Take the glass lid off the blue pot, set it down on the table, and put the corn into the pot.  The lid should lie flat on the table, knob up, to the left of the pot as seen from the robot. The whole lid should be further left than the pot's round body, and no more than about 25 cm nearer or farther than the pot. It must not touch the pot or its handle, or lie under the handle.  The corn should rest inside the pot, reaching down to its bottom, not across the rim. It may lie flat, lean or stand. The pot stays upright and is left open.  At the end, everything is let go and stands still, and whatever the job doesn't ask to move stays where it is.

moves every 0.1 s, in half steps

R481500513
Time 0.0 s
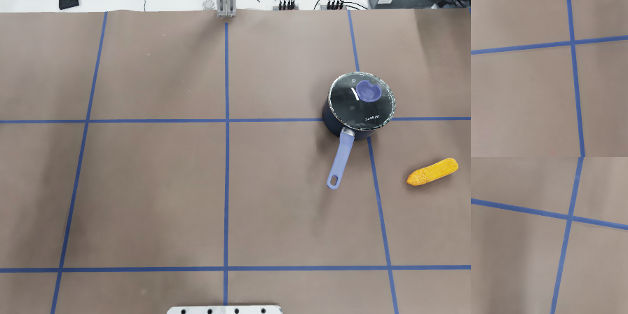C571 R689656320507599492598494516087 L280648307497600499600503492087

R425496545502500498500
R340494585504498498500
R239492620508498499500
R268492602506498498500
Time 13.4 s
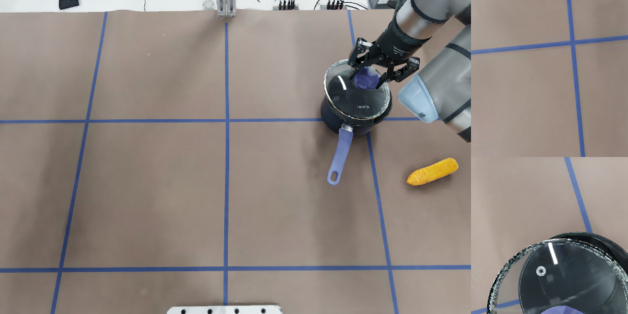C571 R575657353487599499594512469062 L280648307497600499600503492087

R404410499501500480490
R394418497502500478490
R386424494502500478490
R402446495501500482490
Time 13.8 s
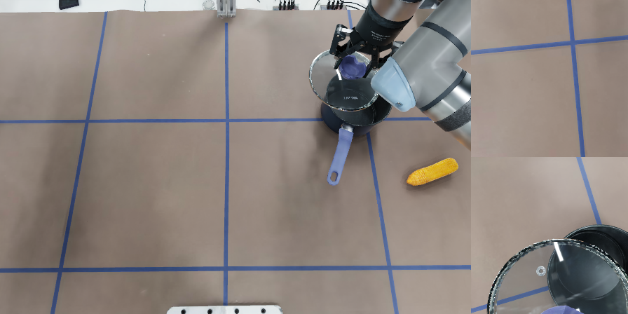C571 R563647353496600500595504469062 L280648307497600499600503492087

R418470496501498488490
R434490497500500494490
R444506498
R452516499
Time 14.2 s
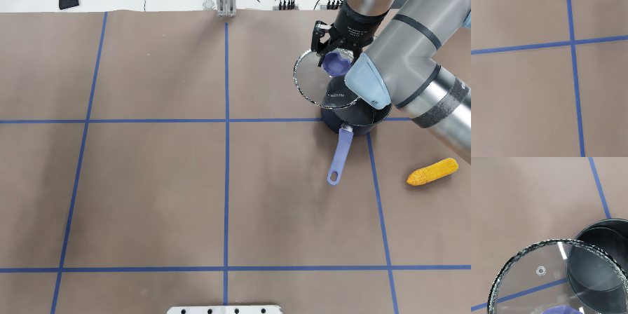C571 R554645353500600500595500469062 L280648307497600499600503492087

R454520499
R456522499
R456524499
R458524499
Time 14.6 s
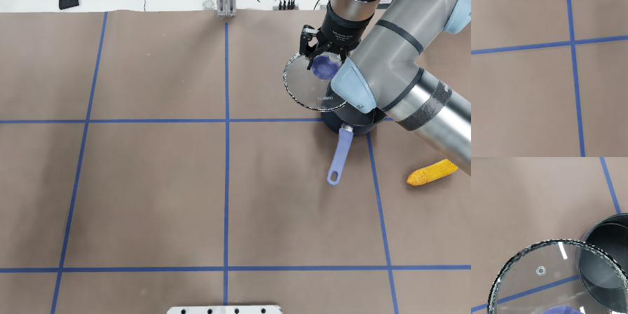C571 R549647352500600500595500469062 L280648307497600499600503492087

R460526499
R460528499
R462530499
R462532501
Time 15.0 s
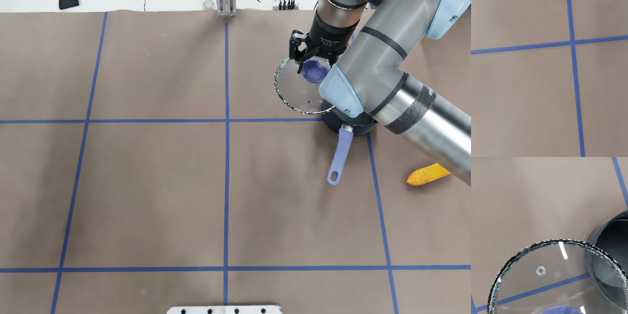C571 R544650352500600500595500469062 L280648307497600499600503492087

R464534501
R464534501
R466536500
R468538500
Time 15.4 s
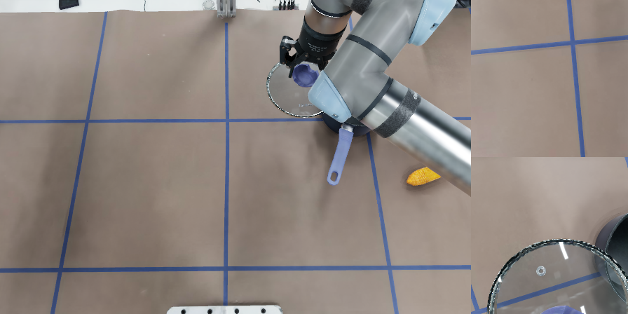C571 R540654352500600500595500469062 L280648307497600499600503492087

R470538500
R470540500
R472542500
R474542500
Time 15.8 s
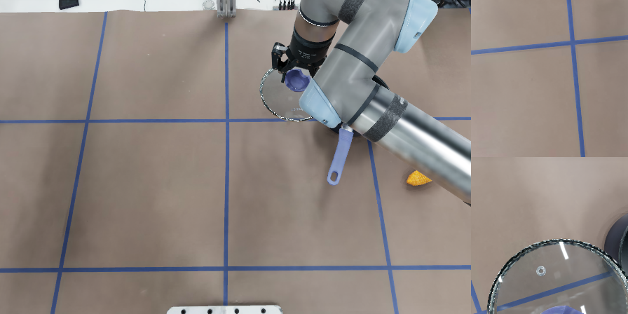C571 R536659352500600500595500469062 L280648307497600499600503492087

R476544500
R478544500
R478544500
R480546501
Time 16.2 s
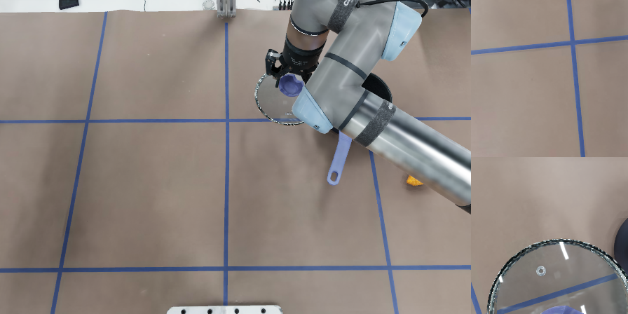C571 R533664352500600500595500469062 L280648307497600499600503492087

R482546501
R482546501
R484546501
R486548501
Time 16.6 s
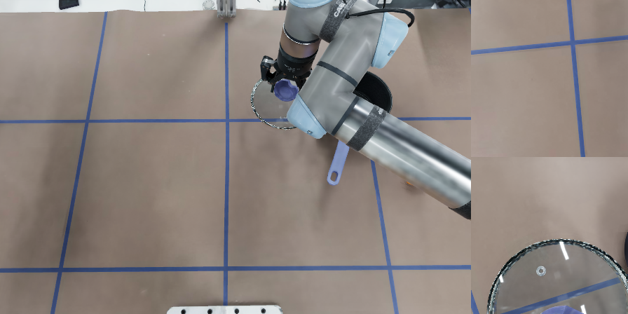C571 R531670352500600500595500469062 L280648307497600499600503492087

R488548501
R490548501
R492546501
R492542499
